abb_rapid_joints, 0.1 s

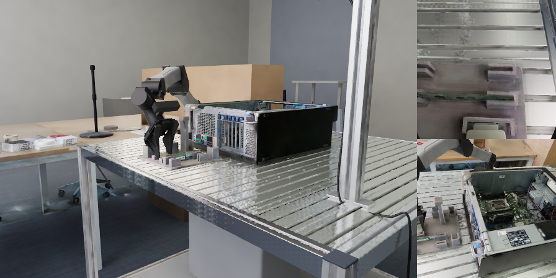R joints -22 153 139 -49 -33 -47, 568 -153 25, 55 37 -75, 56 -83 -1, 42. Camera 1677 -135 283, -98 12 -18, 12 99 0
MoveAbsJ [-21.6,153.5,138.7,-49.2,-33.2,-47.2], vmax, fine, tool0;
g_MoveTo 42.0;

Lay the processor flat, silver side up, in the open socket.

MoveAbsJ [-21.6,153.7,139.7,-49.5,-33.3,-47.1], vmax, fine, tool0;
g_MoveTo 36.6;
